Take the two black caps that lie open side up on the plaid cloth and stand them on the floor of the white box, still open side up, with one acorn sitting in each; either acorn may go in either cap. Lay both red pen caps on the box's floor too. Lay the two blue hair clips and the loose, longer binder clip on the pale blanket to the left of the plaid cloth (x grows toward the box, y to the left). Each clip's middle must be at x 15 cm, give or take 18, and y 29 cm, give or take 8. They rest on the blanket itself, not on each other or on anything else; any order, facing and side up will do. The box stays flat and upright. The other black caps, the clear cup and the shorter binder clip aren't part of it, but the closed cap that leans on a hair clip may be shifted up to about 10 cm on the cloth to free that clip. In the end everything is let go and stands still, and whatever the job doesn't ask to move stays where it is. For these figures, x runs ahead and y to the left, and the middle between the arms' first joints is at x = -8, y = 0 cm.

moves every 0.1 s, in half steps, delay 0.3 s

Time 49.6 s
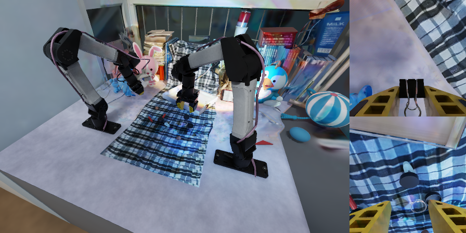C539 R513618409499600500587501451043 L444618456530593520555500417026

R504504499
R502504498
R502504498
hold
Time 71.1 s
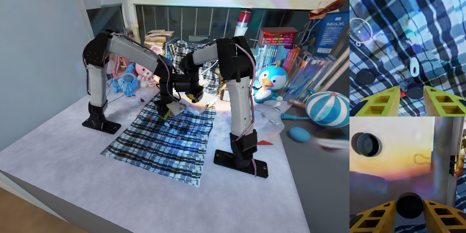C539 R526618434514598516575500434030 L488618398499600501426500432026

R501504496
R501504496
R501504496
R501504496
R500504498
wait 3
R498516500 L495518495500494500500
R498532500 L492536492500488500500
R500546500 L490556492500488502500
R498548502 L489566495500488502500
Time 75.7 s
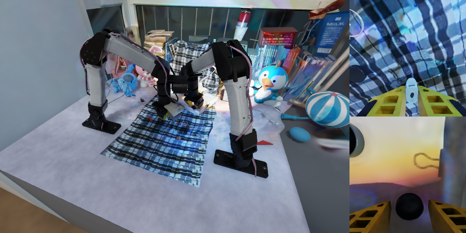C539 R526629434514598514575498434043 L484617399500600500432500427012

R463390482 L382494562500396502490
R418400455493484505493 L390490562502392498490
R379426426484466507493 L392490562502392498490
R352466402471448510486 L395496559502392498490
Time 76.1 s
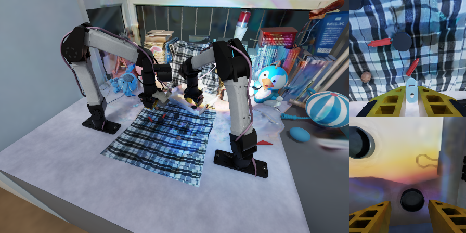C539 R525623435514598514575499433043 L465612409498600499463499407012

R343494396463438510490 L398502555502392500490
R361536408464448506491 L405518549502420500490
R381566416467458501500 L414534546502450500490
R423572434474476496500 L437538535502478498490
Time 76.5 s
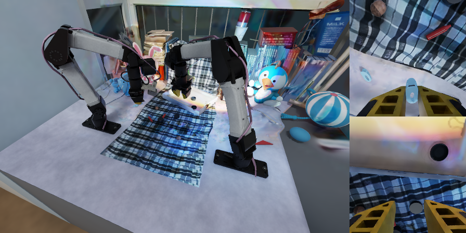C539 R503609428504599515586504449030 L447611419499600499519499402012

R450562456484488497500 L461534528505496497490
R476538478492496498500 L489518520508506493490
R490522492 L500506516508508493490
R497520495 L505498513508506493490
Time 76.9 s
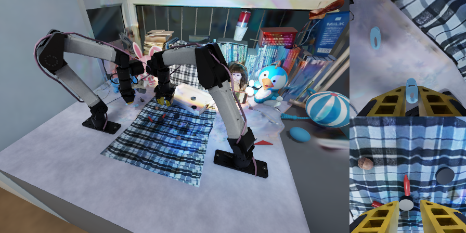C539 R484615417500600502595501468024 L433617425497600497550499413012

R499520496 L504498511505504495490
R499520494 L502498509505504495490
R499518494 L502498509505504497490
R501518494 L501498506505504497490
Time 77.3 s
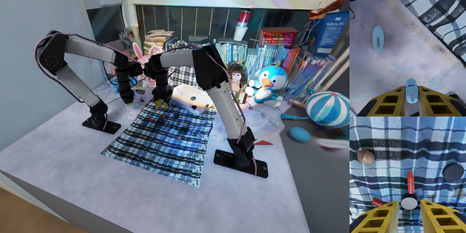C539 R482617416499600501595501469024 L432618426498600497549499413012

R501514494
R501508494
hold
hold
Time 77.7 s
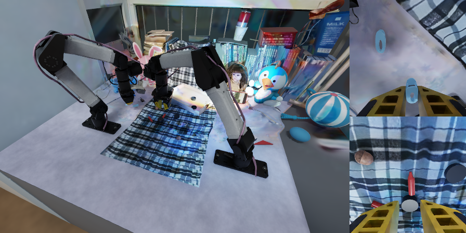C539 R482619416500600500595500468024 L432618427500600499547499412012

hold
hold
R502514498 L498518500
R505530497 L500536500
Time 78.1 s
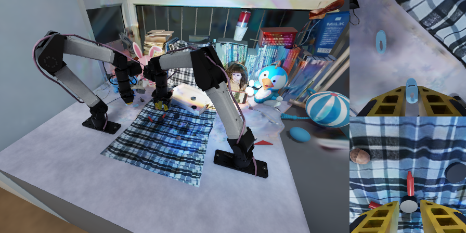C539 R482619415501600500595499469024 L432618427500600499547499412012

R505542497 L500552500
R498542502 L503558503
R492534508 L508550508
R490528510505500505500 L510540510
R492518508 L512522511
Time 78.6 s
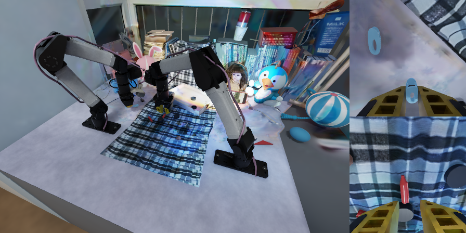C539 R484625413503600498595497469024 L431624426499600498547499412012

R494510507 L510510508
R495504505 L507504506
R497502503 L503504503
hold
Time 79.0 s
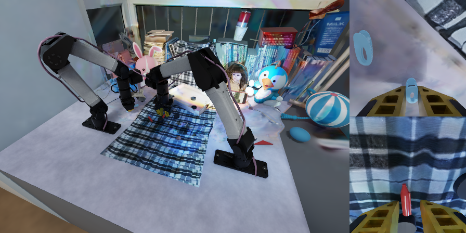C539 R483629414501600499595499469024 L432629427500600499547499412012

hold
hold
hold
hold
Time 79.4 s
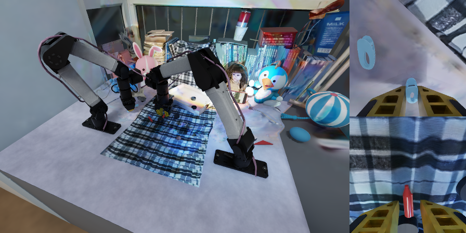C539 R483630414500600500595500469024 L432630427501600500547500412012

hold
R500498500500500500476 L500500500500500500515
R500498500500500500476 L500498500500500500515
R500498500500500500491 L500498500500500500513
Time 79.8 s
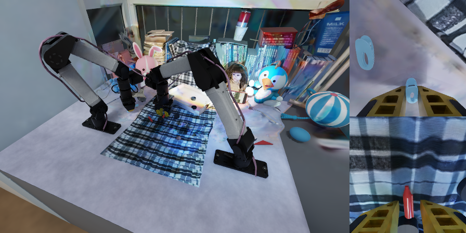C539 R483630414500600500595499469024 L432630427500600499547499412012

R500498500500500500492
R500498500500500500492
hold
R501486504
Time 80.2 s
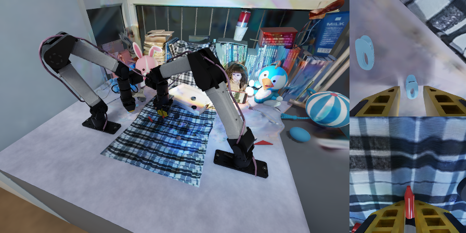C539 R483630414500600500595499469009 L432630427500600499547499412026

R502474509
R502448509 L500476500
R504426511 L500454500
R526410522 L516416503
R550400532 L531390507
R600418537 L556400504500516500500
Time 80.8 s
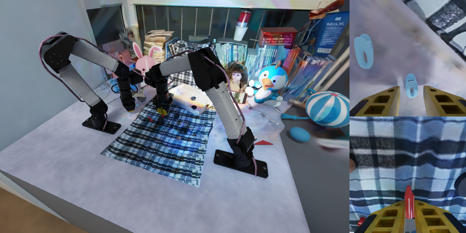C539 R482626415500600500595500469009 L432629427499600499547499412026

R643434538 L570424497497532503500
R658450537 L579464493494560509500
R646454543 L582486498496584509500
R586462566505492505492 L585498503499602506506
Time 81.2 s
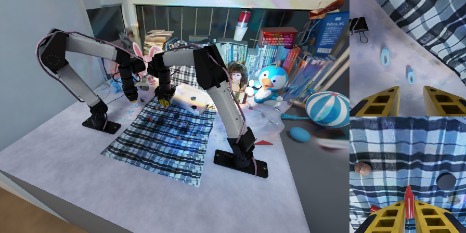C539 R489617420501600499594499467009 L440614430503600502542500409026

R541472585505492503492 L587500505500612502506
R518496592505492503492 L592514510500592498500
R518528584502492500492 L596530511501570496500
R536544549497492497492 L580536510501542496500
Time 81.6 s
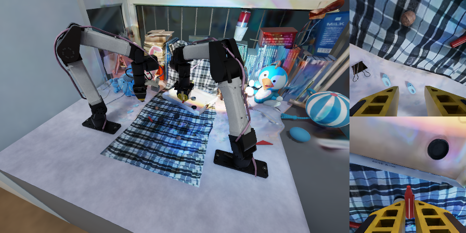C539 R511613429502600498593498463009 L454612430499600499505499400030

R541536536 L566536508503524495500
R527512525 L543518508504512493500
R513500515 L529504506504508493500
R506500510 L521496507501506494500
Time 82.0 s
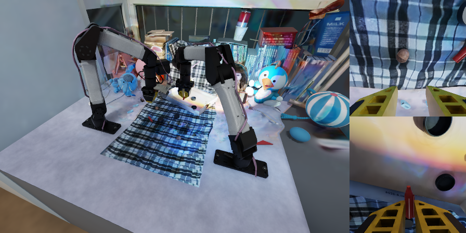C539 R512617441501600498594498466009 L465617431496600498472497404032

R507500508 L518496504501504494500
R507498506 L516496503
R507498506 L514498501
R505500503 L512498501
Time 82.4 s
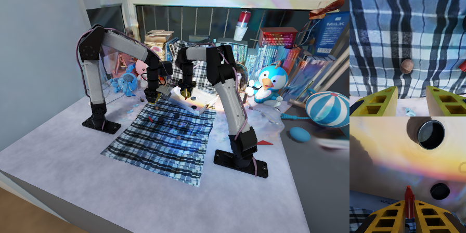C539 R515618443501600499594499466009 L468619431497600499469499405032

R503500503 L508498500
R504498501 L504500499
R503496503
R503496503
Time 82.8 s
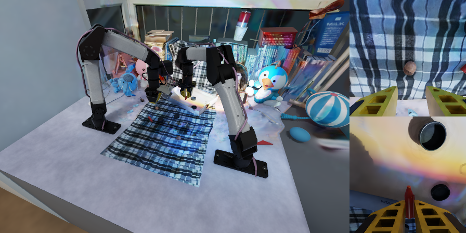C539 R515618443501600499595499468009 L470618432499600500469500405032

R503496503
R502496500
hold
hold
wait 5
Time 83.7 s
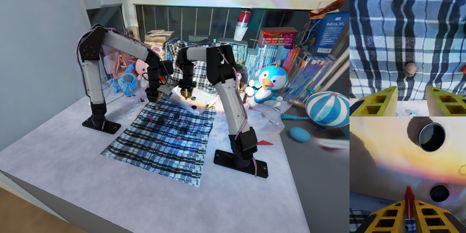C539 R515619443501600499595499468009 L470618432499600500468500405032

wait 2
R500512500 L502518500
R500526500 L504534501
R498538502 L502550500
R497540505 L497560497
R494534509 L495554497
R493530511 L498544498
R493516511 L500526500
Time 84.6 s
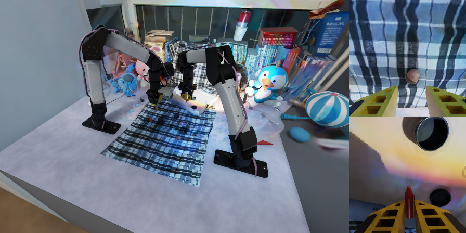C539 R516623442502600497595498468009 L471623432500600500468500405032

R495510511 L498516500
R496506507 L495510497
R497504503 L491510496
R498504502 L489510495
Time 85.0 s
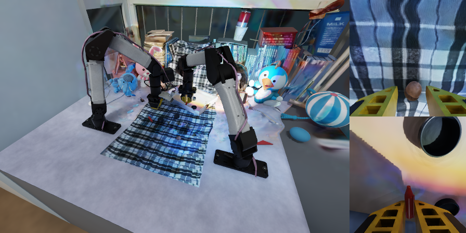C539 R516627442501600499595499468009 L471628432500600500468500405032

R498504502 L487510493
R500504502 L489508495
R500504500 L495504497
R500504500
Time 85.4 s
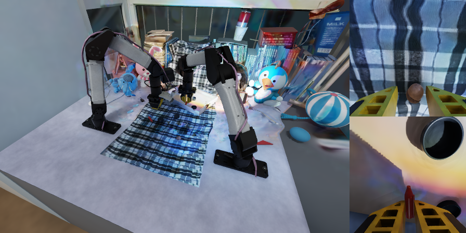C539 R515627443501600500595499468009 L471629432500600500468500405032

R500504500
R500504500498502500514 L500500500500500500478
R500504500498500500514 L500498500500500500478
R500504500498500500512 L500498500500500500487
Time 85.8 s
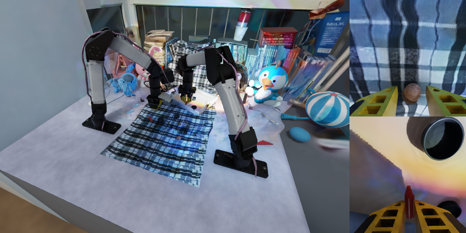C539 R515627443500600500595500468009 L471629432499600500468500405032

L500498500500500500492
L500498500500500502492
L500498500500500500492
hold
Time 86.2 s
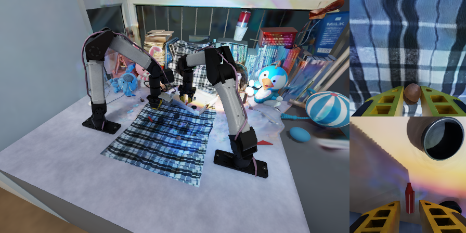C539 R515627443500600500595500468022 L471629432499600500468500405018

hold
R500476500
R500456498
R510426484 L500478500
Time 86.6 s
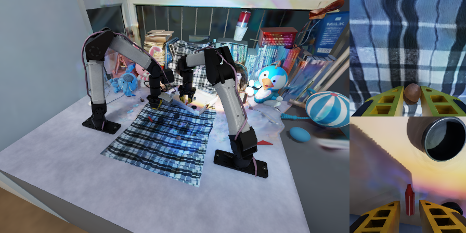C539 R515628443501600499595499468022 L471629432499600500468500405018

R522406466 L500458500
R552408421 L516422503
R573404391 L533390507
R596424364505502503506 L571392514496512489490
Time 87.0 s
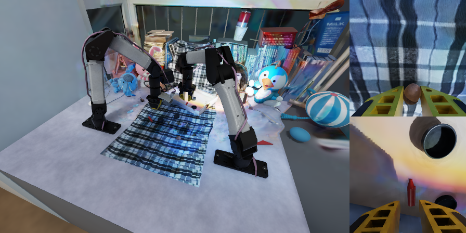C539 R515623443501600499595499468022 L470629432498600499468499405018

R597448366509500504506 L595410515489524483490
R594474371511498505507 L621456517475550474490
R589486374511498505500 L638494514464570467490
R580490387513496505505 L647512510458584460490
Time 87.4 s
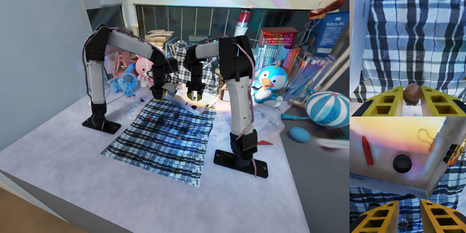C539 R528613424503600494594495466026 L479614435504600500465502406018

R573488400513496505500 L652508515457590452490
R552490430511494505500 L636516504468570460490
R538494451507494504500 L617528489475548472490
R518500473506494501500 L573532475483528486490
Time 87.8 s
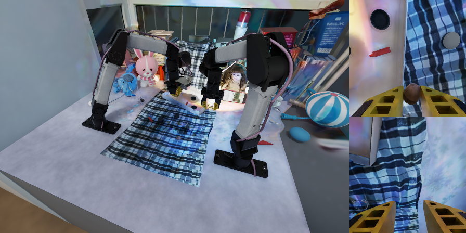C539 R543610402502600495593497464032 L503613439517597482438497421018

R510502482502494500500 L549530474487514495490
R503500488504494501500 L520516476492508498490
R502498492504496501500 L509502486494504499490
R502498492 L504498493
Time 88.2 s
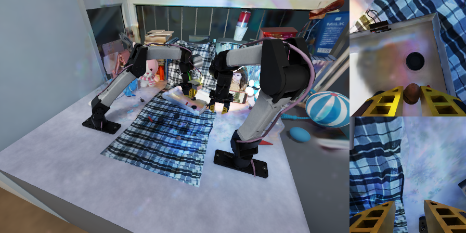C539 R549610394501600498594499465033 L522618441525592469422500438018

R502498492 L503498497
R501498494 L504498499
L504500499
L504502499
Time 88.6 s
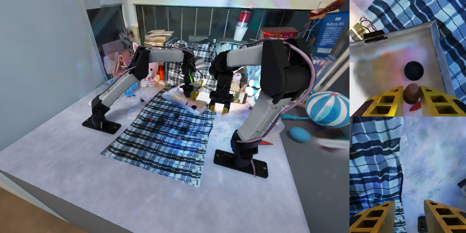C539 R549610394501600498594499466033 L524619438524591467421499439018

L500506498
L500504500
hold
hold
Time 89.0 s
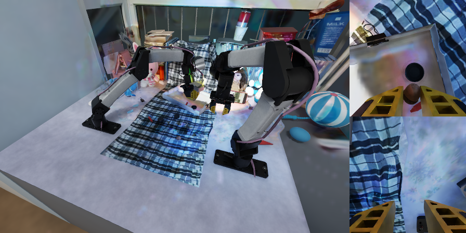C539 R549609393501600499594499466033 L524619438525591465420499440018

hold
hold
hold
L499512496
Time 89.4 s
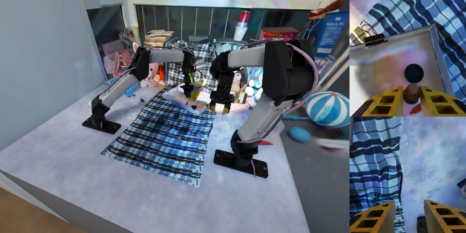C539 R549609393500600500594499466033 L524619438524590465420498440018

L496524489
L499534485
L507522487
L523500491507500489490
L525500489507500489490
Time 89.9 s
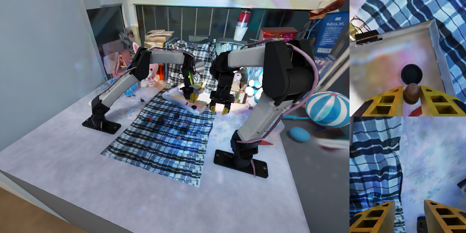C539 R549609393500600500594499466033 L523624437522590463420495440018

L523500489504500491490
L521498488504500491490
L519498490504500493490
L514498491504500493490
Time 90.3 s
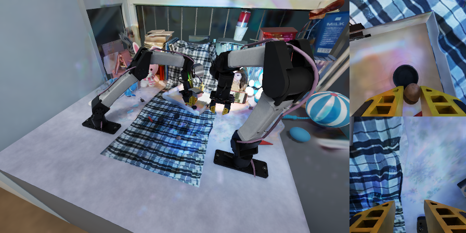C539 R549609393500600500594499466033 L522627436521590463420494440018

L514498491503500495490
L514498491503500495490
L514498491503500495490
L514498491503500495490
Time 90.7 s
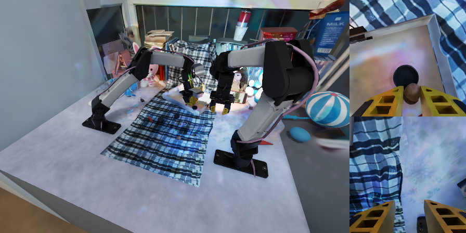C539 R549609393500600500594499466033 L523627436522590463420495440018

L514498493503500495490
L510498492
L510498494503498497514
L508498493503498497512
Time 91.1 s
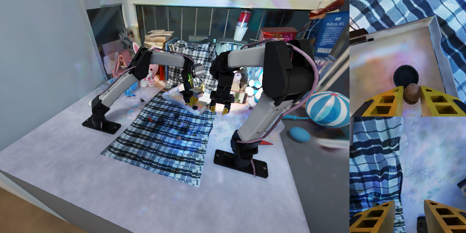C539 R549609393500600500594499466033 L523627436523590463420496440018

L507496495502498498509
L500490500
L497488503
L497490503
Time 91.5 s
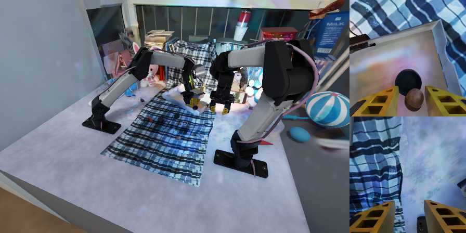C539 R549609393500600500594499466033 L525628435524590464419498441030

L497490503
L497490503
L497490503
L497490503
